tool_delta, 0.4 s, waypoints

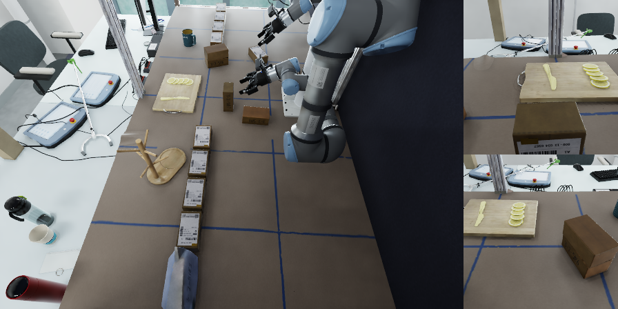R 165 758 1335, -72 69 3, 5 0 100, 88. L 56 858 1043, -86 50 4, 5 0 100, 87. Camera 1003, 1 82 57, 100 -1 0

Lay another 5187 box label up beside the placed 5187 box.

R500500500500500500499 L501493523473500500501
